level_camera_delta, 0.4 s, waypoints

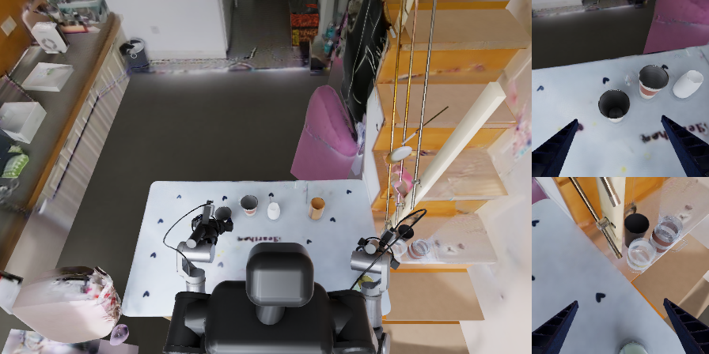R 457 1237 436, 46 74 49, 76 -4 -65, 103. L -231 1183 568, 12 58 80, 99 0 -15, 103. Camera 1427, -2 84 54, 100 2 0

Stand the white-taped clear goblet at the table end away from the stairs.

R550502468506519498500
